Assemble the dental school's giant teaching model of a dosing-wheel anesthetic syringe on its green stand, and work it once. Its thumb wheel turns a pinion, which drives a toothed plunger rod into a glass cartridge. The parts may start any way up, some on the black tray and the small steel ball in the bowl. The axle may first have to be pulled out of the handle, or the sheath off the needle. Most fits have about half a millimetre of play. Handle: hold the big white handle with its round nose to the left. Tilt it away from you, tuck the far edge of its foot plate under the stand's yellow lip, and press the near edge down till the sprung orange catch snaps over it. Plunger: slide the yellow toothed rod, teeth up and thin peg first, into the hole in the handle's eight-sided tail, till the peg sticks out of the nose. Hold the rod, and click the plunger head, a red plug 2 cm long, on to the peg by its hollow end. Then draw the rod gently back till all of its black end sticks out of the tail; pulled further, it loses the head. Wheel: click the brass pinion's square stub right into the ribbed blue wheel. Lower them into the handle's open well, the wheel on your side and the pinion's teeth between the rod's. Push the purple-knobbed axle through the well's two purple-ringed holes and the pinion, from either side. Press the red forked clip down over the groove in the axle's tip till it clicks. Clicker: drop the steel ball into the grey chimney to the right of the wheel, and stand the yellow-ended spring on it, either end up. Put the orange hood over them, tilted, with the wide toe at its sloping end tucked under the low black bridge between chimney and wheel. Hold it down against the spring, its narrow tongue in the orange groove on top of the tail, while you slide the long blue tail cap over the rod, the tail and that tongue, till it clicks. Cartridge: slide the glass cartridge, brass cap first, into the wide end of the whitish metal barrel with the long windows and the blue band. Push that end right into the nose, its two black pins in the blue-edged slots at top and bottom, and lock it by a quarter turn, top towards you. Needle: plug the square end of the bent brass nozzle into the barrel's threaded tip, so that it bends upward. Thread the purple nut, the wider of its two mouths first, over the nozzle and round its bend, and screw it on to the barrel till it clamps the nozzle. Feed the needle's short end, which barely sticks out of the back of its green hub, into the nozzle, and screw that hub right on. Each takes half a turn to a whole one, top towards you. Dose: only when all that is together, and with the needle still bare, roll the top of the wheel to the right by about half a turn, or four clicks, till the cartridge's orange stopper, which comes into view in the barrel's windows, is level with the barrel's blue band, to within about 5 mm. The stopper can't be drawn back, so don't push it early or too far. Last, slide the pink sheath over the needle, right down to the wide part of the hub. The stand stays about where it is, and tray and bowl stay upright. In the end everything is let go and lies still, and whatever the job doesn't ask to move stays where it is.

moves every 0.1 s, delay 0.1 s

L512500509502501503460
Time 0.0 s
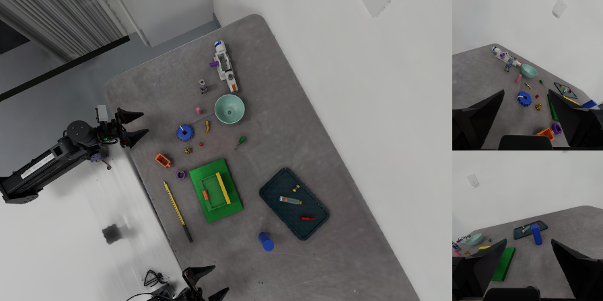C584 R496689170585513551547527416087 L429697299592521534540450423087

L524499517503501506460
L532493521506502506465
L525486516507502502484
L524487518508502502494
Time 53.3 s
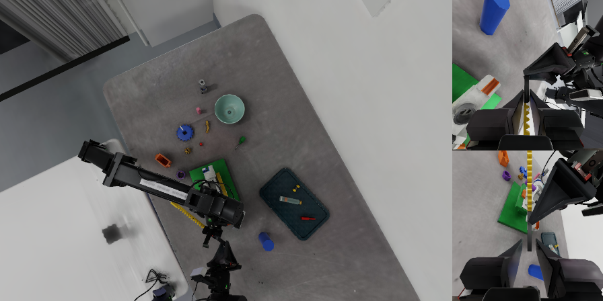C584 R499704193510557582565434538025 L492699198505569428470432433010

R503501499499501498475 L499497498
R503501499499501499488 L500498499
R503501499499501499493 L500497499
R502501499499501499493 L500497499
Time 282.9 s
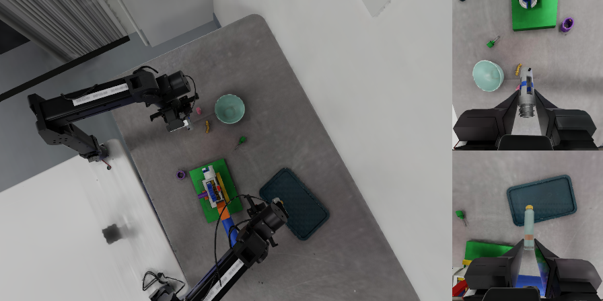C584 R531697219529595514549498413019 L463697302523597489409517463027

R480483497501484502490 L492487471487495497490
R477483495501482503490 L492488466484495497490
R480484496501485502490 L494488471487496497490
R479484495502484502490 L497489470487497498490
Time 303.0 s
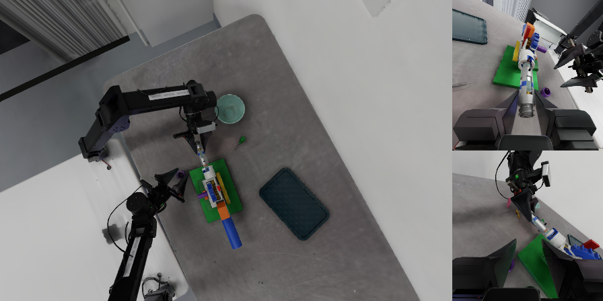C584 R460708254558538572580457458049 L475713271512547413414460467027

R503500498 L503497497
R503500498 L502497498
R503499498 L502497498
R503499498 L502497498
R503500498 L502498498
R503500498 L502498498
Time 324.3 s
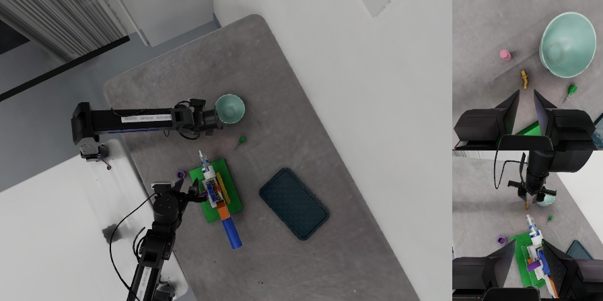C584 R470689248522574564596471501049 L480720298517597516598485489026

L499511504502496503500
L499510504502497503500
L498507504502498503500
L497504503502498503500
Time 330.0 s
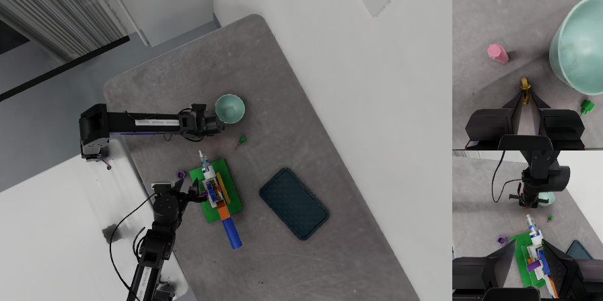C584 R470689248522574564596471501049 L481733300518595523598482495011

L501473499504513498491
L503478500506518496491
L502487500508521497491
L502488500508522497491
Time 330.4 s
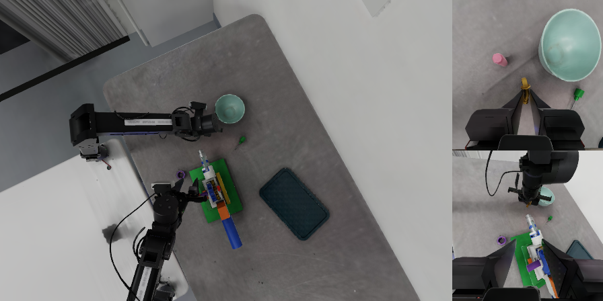C584 R470689248522574564596471501049 L480726300523594524596482479011

L505486500509522496491
L505486500509521496491
L504486500510521497491
L504486500510521497491
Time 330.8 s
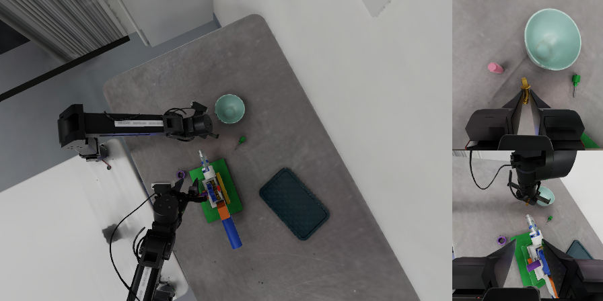C584 R470689248522574564596471501049 L480723300532591526587483453011

L505486500511520496491
L505486500511520496491
L505485500512520496491
L505484500512520496491
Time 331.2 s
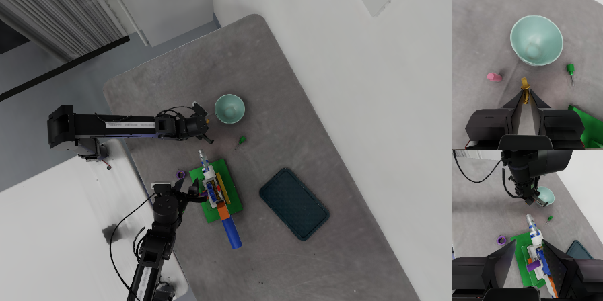C584 R470689248522574564596471501049 L480720300540587528572488432011

L505484499513520496491
L505484499513519496491
L505484499513519496491
L505484499514519496491
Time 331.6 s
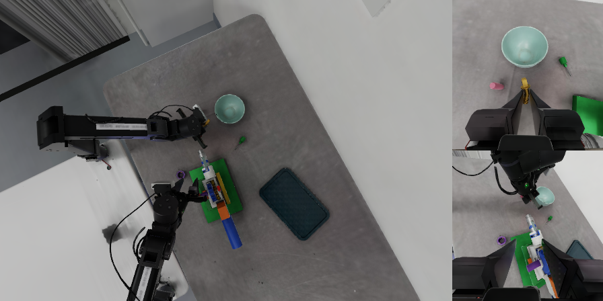C584 R470689248522574564596471501049 L480717299548582529554498416011

L504484499514519497491
L504484498514518497491
L503484498515518496491
L503484497515518496491
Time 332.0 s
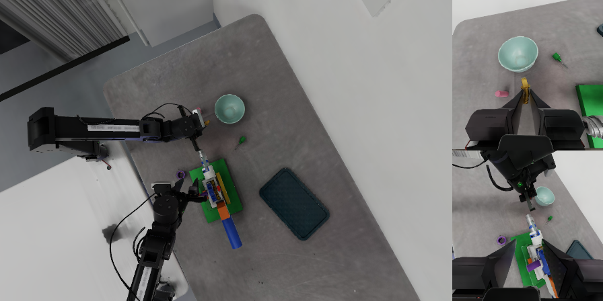C584 R470689248522574564596471501049 L479713299556577531534513407011

L504484497515517496491
L504483496515517496491
L502484495516517496491
L501485495516517496491
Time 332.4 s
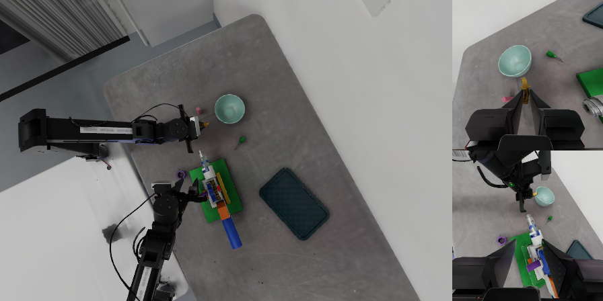C584 R470689248522574564596471501049 L478710298563571532515529406011

L501486494516516496491
L501486494517516496491
L500487493517516496491
L500488494517515495491
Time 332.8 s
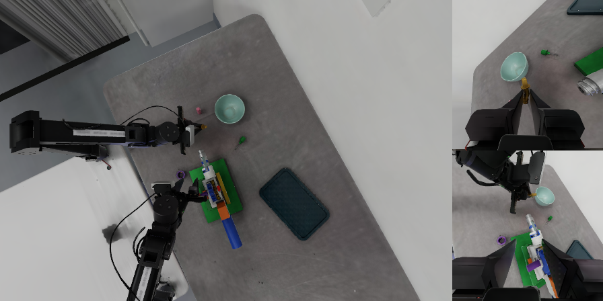C584 R470689248522574564596471501049 L476709297570564532497548412011

L500489493517515495491
L500489493518515495491
L500489492518514495491
L499489492518514495491
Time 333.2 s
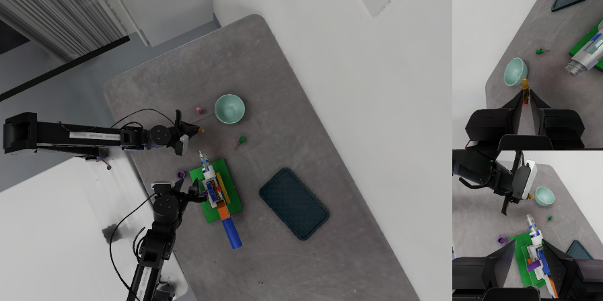C584 R470689248522574564596471501049 L474708295576556532482565426011

L499490493518513495491
L500490493518513495491
L500491492519513495491
L500491492519514495491
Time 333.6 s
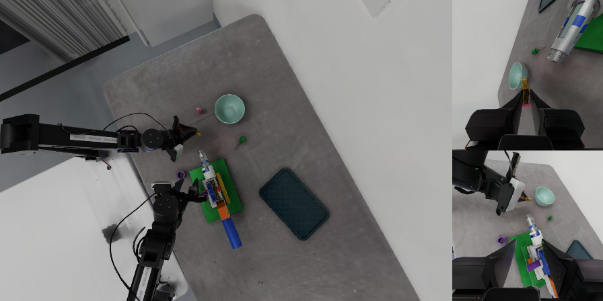C584 R470689248522574564596471501049 L472709293581549532473580446011

L500493493519513495491
L501494493518513494491
L501495493518513494491
L502495493519513494491
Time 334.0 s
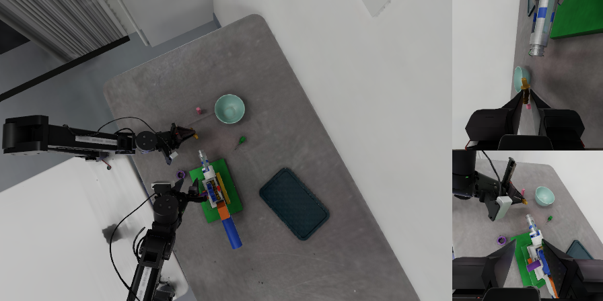C584 R470689248522574564596471501049 L470710292586540530468590470011

L503495493520512494491
L503495492520511494491
L505492489514509494491
L507490487508506494491
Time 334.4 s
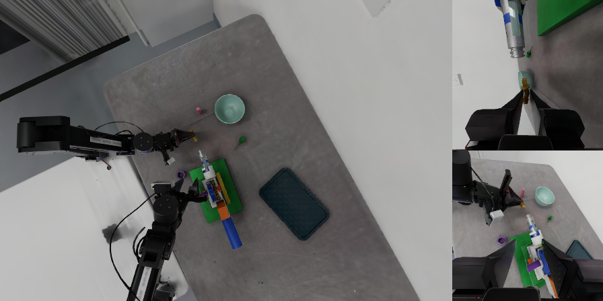C584 R470689248522574564596471501049 L470713290591532528468595496011

L507490488505504495491
L505492490504503496491
L505492491503502496491
L505492491503503496491
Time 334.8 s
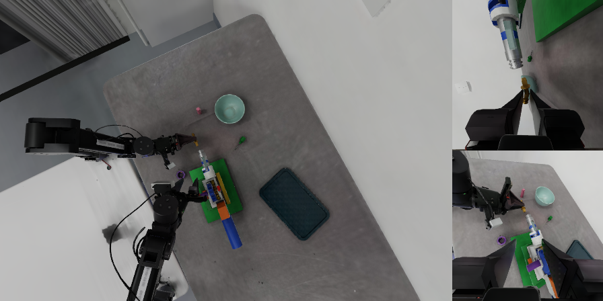C584 R470689248522574564596471501049 L471713286592529526469595504011

L505492491503503496491
L504492494502502496491
L503491496500501496491
L503491498500501497491
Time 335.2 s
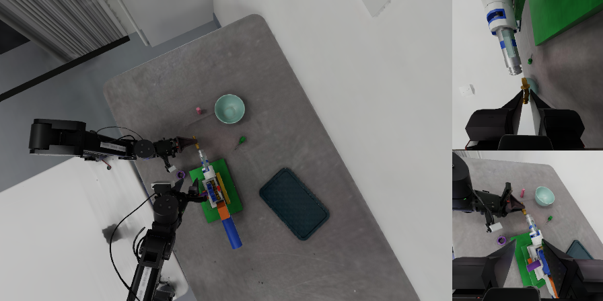C584 R470689248522574564596471501049 L472713284593527525470595508011

L503492497499502497491
L502492497499502497491
L502492498499501497491
L502493498500501497491
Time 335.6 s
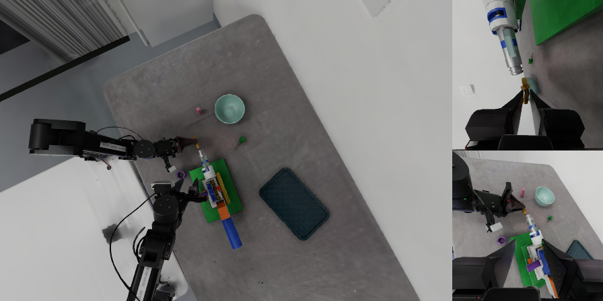C584 R470689248522574564596471501049 L472713284593527526470595508011

L502493498499502497491
L502493497499502497491
L502493497499502497491
L502492497499502497491
L502492497499502497491
L502493497499502497491
L502493497499502497491
L502493497499502497491
L502493497499502497491
L502493497499502497491
L502493497499502497491
L502494498500501497491
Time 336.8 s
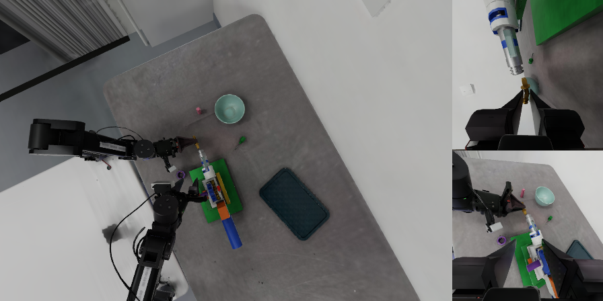C584 R470689248522574564596471501049 L472712284593527525471595508011

L501496499
L500498499
hold
hold
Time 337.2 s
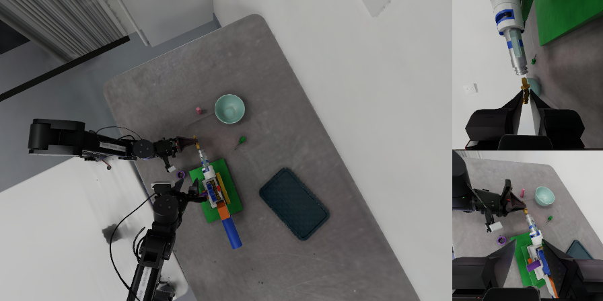C584 R470689248522574564596471501049 L473711284594524525473596508011

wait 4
L501500501500500501491
L503499502499500502491
L503499502
L502499501
hold
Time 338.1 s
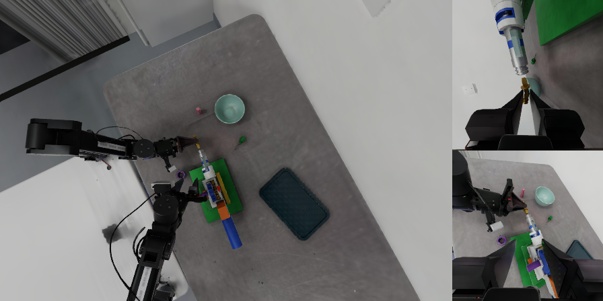C584 R470689248522574564596471501049 L473711284593526525471595508011

hold
L502499497
L503499494
L503499494
L503500495
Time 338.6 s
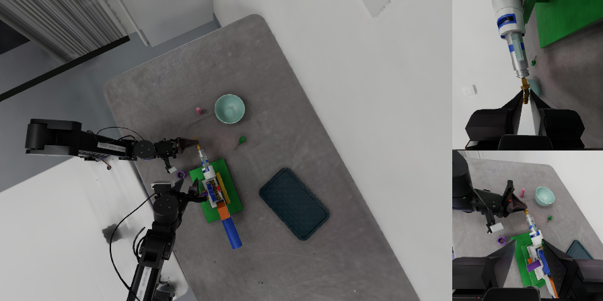C584 R470689248522574564596471501049 L474710283594526524472596507011

L503501494
L503501494
L503501493
L504500491
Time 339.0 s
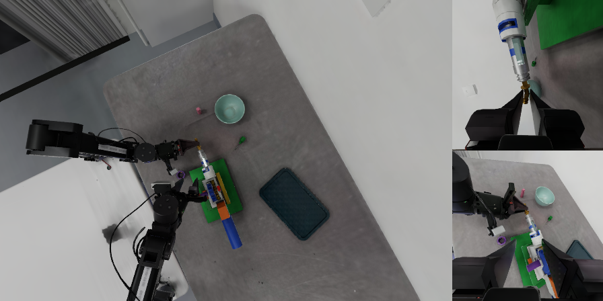C584 R470689248522574564596471501049 L475710281593526525471596507011

L503500493
L502501494
L502500495499501500491
L502500495
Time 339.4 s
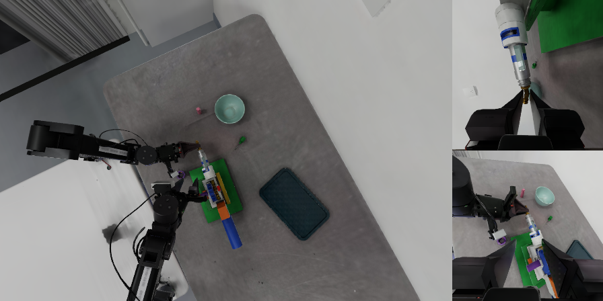C584 R470689248522574564596471501049 L475710279593526525471596507011

L502500495499502500491
L501500496
L501500496
L501500497
L501500498
L501500498
L501500498
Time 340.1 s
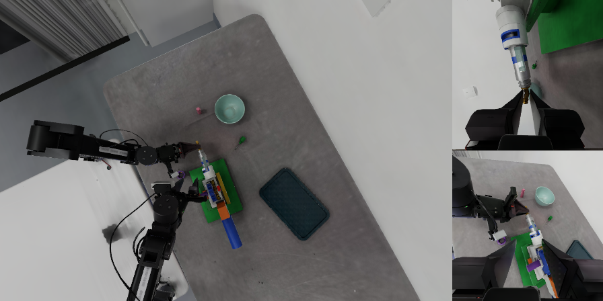C584 R470689248522574564596471501049 L476710279593526525471596507011

L500500498
L500500498
L500500498
L500500498
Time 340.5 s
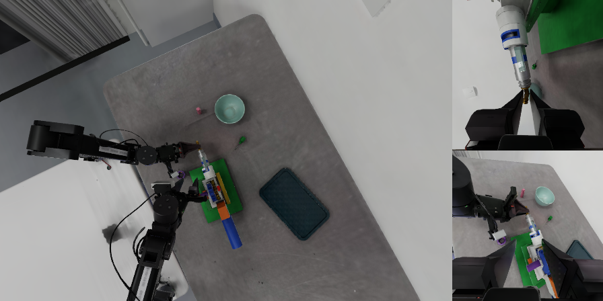C584 R470689248522574564596471501049 L476710279593526524471596507011

L500500498
L500500498
L500500498
L500500498
L500500498
L501500498
L501500498
L500500498
hold
L501500498
L501501498
hold
L501500498
hold
L500500498
L501500498
L501500498
L500500498
L501500498
L500500499500500500515
L500500500500500500515
L500500501500500500512
L499500503
L499500504
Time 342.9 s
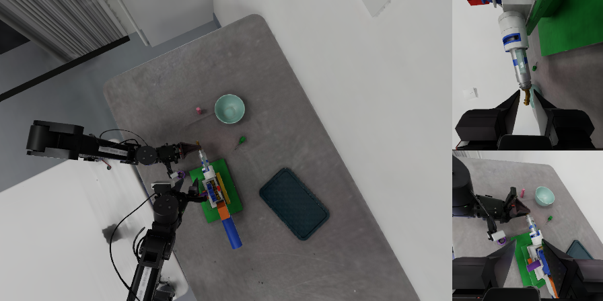C584 R470689248522574564596471501049 L476710278594526522472596507024

L499501504
L499500504
L499501504
L499501504
L499501504
L499501504
L499501504
L499501504
L499502504
L499502504
L499501503
L499501503
L499502503
L499501503
L499501504
L499502503
L499501503
L499501503
L499501503
L499501503
L499501503
L499502503
L499502503
L499501503
L485498499
L472494495
L476495500498503507500
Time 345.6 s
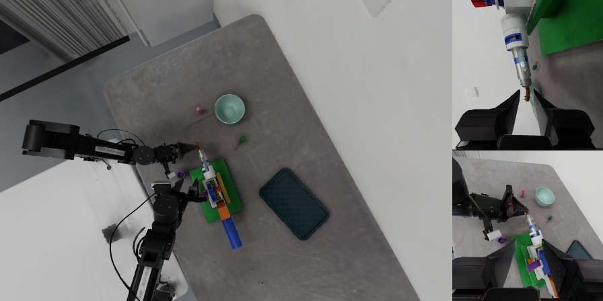C584 R470689248522574564596471501049 L472709277594526522472596507024

L487500509495507513500
L491506511492509517500
L491508508490509519500
R494509501495502505500 L490508507487508518525
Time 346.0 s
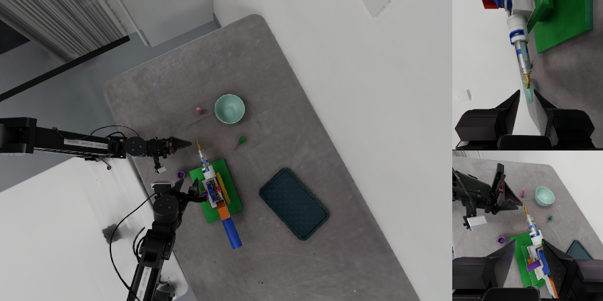C584 R470689248522574564596471501049 L467706281591539513461592503024

R488517503490504510500 L490507507485507517525
R483523503486505513500 L490507506484506515514
R482524501484505513500 L490504505483506514500
R482524500484506512500 L490503505482505512500
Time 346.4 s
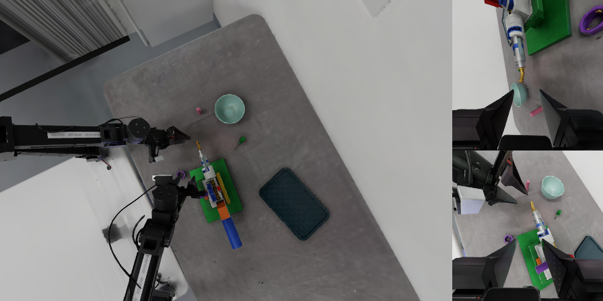C584 R466695250516583554598481500049 L464708285583556498444582490049

R482524500483507512500 L491502505481504510500
R482524500483508511500 L491503505479503509500
R482524499483509510500 L491501504479503508500
R482524498482509509500 L492500503479503506500
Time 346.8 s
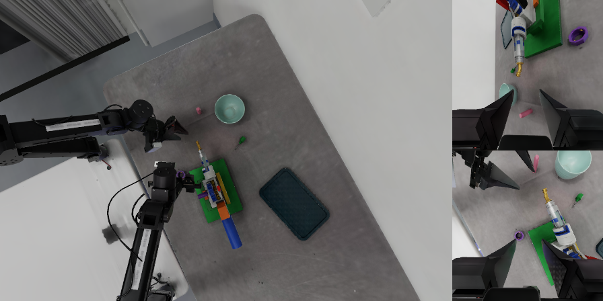C584 R459703251508593535600494494049 L461708288576563481435571473049

R483524498482509508500 L492500503478502505500
R485524497481510507500 L493499504478501504500
R486525496481511506500 L493498504478500503500
R491524494486508504500 L494498502482500501500
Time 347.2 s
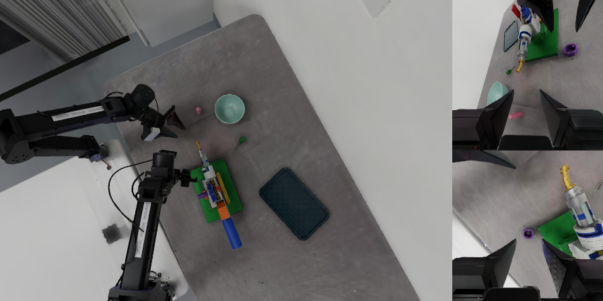C584 R454712253502599515598501483049 L458708291572559465431557456049

R496522493491505503500 L496498500486500500500
R499517496495503501500 L497498500490500500500
R500514497496503501500 L498498501492500500500
R500513497497502501500 L498498500494501500500
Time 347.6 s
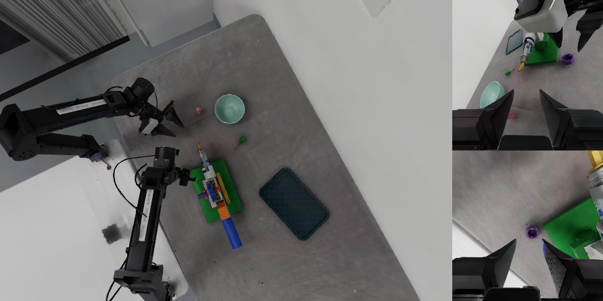C584 R452718252499600505597502477049 L457707292573553457432550447049

R500512497497502501500 L499499500494501500500
R501511497497501500500 L499499500495501500500
R501509496497501500500 L497498502490501500500
R501506496 L496498503485501499500
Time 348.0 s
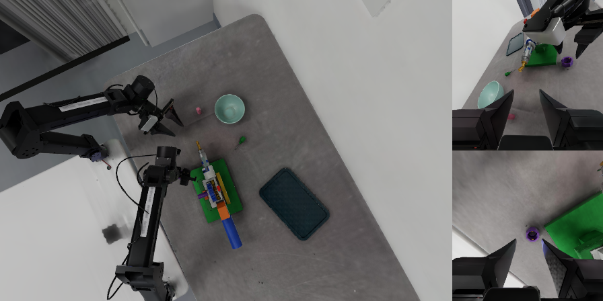C584 R452721252499600504597502475049 L456707292573550453432546443049

R500505496 L496498502486501499500
R500504496 L498498499492501499500
R501504496 L499497499497501499500
R500504496
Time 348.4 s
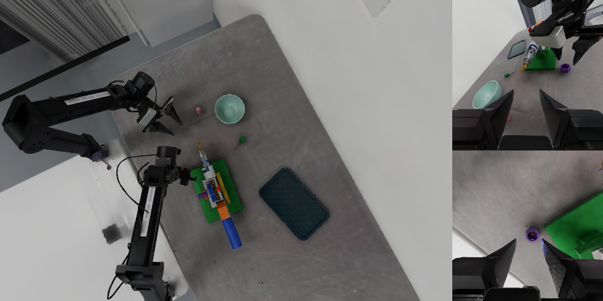C584 R452722253499600504597502475049 L455707293573543447432539438049

R500504496
R501504496
R501504496
R500504496
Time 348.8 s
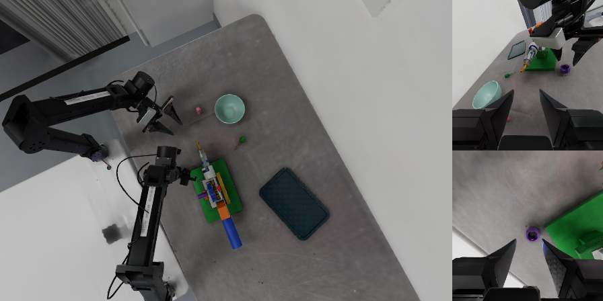C584 R452722252499600504597502475049 L455707293573542447432539437049

R500504496
R500504496
R500504496
R500504496
R500503496
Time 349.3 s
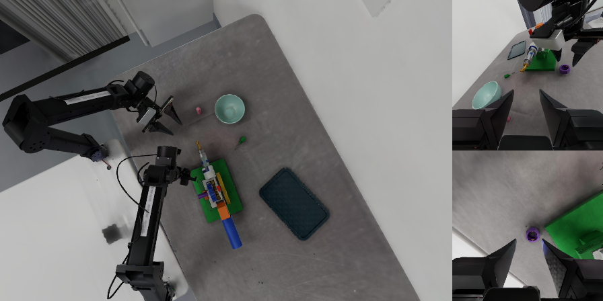C584 R452722252499600503597502475049 L455706293573542446432538437049

R501502497
R501502497
R500502497
R500502497
R500502498
R500501498
R500501498
R500501498
R500501498
R500501498
R500501498
R500501498
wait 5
R502508500
R503515500
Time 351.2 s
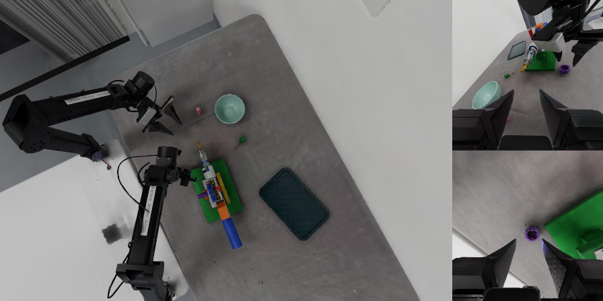C584 R452723251498600502597502475049 L455706293573542446432538437049

R504515501
R503512503
R503510503
R502510502
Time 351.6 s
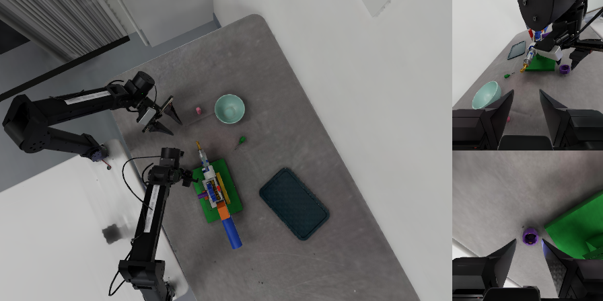C584 R453728251498600501596502474049 L455706293573542446432538437049

R502509502
R502508503
R502506502
R502506502
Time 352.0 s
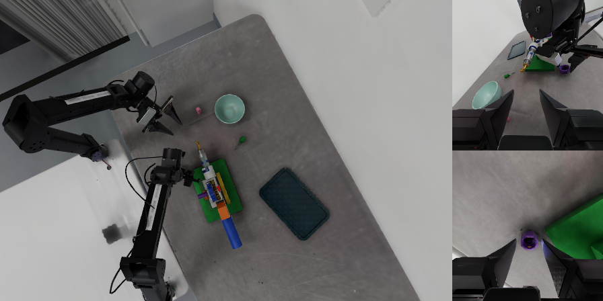C584 R453731251498600501596502474049 L455706293573542446432538437049

R502506502
R501504502
R501502501
R501501502500499499460
